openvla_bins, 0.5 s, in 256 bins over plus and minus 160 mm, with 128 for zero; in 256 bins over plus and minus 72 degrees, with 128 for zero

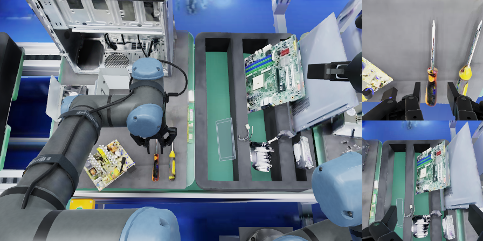R 310 -99 619, -1 -15 99, 100 0 1, 88. L -80 90 955, 0 69 72, 100 0 0, 36. Camera 985, 0 -34 -94

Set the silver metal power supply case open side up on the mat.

128 128 128 128 128 128 255 100 118 129 118 132 187 104
